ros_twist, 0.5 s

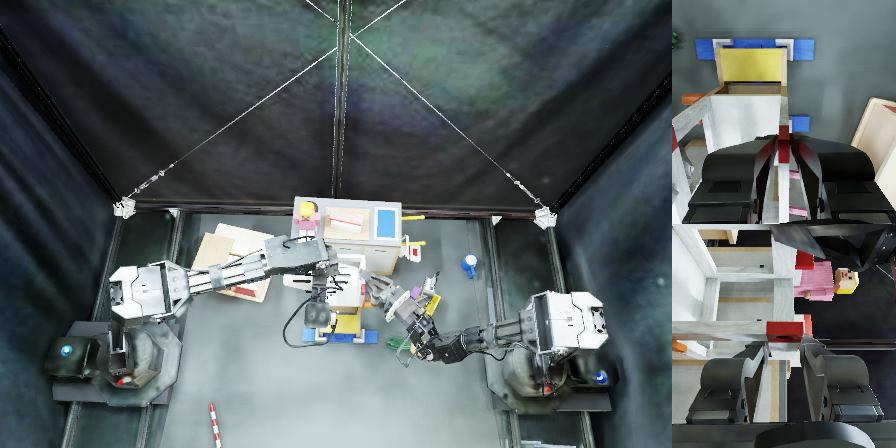R 174 -65 195, 75 66 0, 0 0 100, 22. L 141 29 196, 0 0 -100, 1 100 0, 8. Camera -214 14 1245, 44 -1 -90, 2 -100 2

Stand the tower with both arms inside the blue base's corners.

right_twist: {linear: {x: -0.003, y: 0.002, z: -0.001}, angular: {x: -0.01, y: 0.01, z: -0.01}}
right_gripper: {position: 0.038}
left_twist: {linear: {x: -0.001, y: -0.001, z: 0.000}, angular: {x: -0.01, y: 0.00, z: -0.01}}
left_gripper: {position: 0.024}
